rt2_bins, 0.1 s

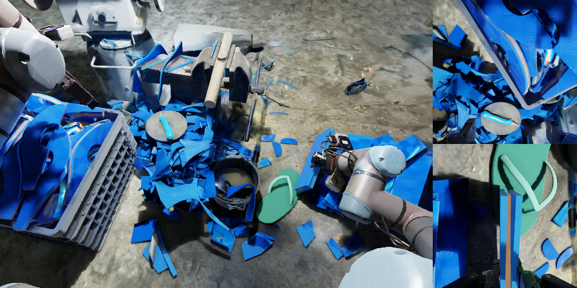R 610 -266 98, 39 23 -89, 29 89 36, 21. L 472 423 426, 22 -13 -97, 50 87 0, 87. Camera 127 4 857, 54 12 -83, 23 -97 1

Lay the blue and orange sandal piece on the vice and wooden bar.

0 129 131 144 133 127 128 254 128 128 128 128 128 128 0
